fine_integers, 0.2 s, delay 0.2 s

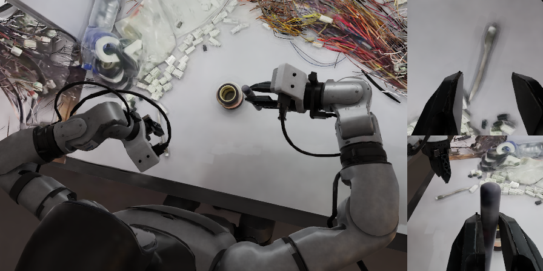R 296 -80 146, -3 96 -26, 99 1 -10, 15. L 177 143 74, -10 -8 -99, -65 76 0, 44. Camera 173 -157 708, 5 27 -96, 19 -95 -26
29631,-7989,14624,-14320,-13325,-9804,1538,17715,14299,7355,10388,-28379,587,4434

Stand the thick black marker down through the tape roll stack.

31078,-2466,16366,-13647,-11725,-11435,0,17710,14328,7373,10405,-28380,579,4373
